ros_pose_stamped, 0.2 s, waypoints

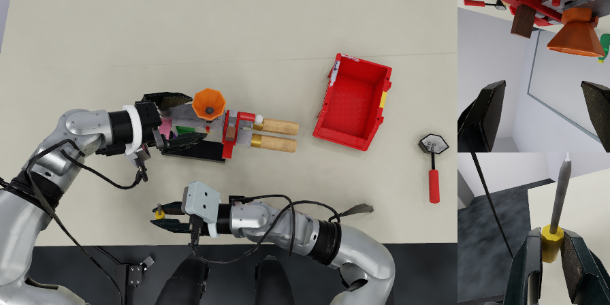R 199 117 143, -3 99 -17, 97 -2 -25, 15. L 349 68 224, 36 -84 -41, 88 45 -15, 65. Camera 137 -6 823, 26 2 -97, 8 -100 0
right_pose: {position: {x: 0.1990, y: 0.1166, z: 0.1426}, orientation: {x: -0.598, y: -0.476, z: -0.387, w: 0.515}}
right_gripper: {position: 0.0152}
left_pose: {position: {x: 0.3488, y: 0.0676, z: 0.2244}, orientation: {x: 0.404, y: 0.735, z: -0.337, w: 0.427}}
left_gripper: {position: 0.0646}

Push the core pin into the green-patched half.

right_pose: {position: {x: 0.2026, y: 0.0924, z: 0.1666}, orientation: {x: -0.602, y: -0.462, z: -0.375, w: 0.533}}
right_gripper: {position: 0.0000}
left_pose: {position: {x: 0.3364, y: 0.0635, z: 0.2353}, orientation: {x: 0.399, y: 0.719, z: -0.382, w: 0.421}}
left_gripper: {position: 0.0647}
